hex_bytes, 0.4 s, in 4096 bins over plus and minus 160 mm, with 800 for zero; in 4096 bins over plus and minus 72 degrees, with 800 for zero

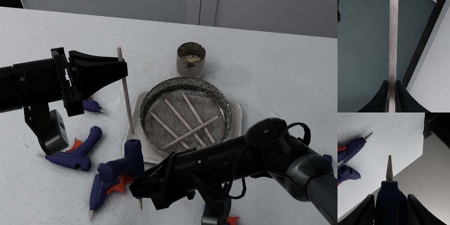R -44 555 241, -85 52 0, -34 -55 -76, 29. L -74 384 340, 93 12 34, -36 34 87, 5. Camera 718, 0 82 57, 100 0 0

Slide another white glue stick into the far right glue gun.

800800800800800800FFF83E7ED7FB800800800FFF
